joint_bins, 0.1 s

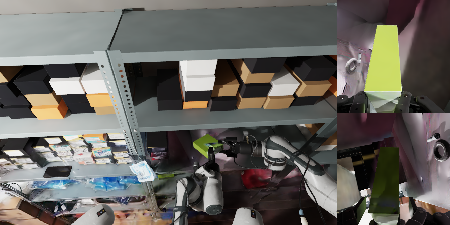R joints 74 -62 -99 -135 16 127 -9, 487 -296 522, 18 95 -26, -26 -21 -94, 74. L joints 45 -94 -101 -119 -50 170 -155, 453 -248 524, 96 -12 -24, 26 21 94, 43. Camera -104 -34 1430, 69 4 -72, 5 -100 -1

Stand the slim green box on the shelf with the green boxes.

128 128 129 126 128 130 128 209 128 128 128 128 128 128 128 9
